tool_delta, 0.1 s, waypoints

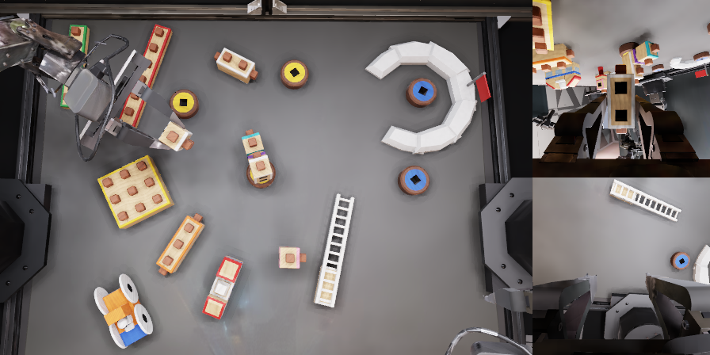R 255 452 -97, -20 98 5, -10 -7 99, 50. L -140 579 150, 77 46 -44, 56 -16 81, 31. Camera 712, 0 99 14, 100 0 0

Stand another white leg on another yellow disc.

R500500500500500500501 L519533485474488480469
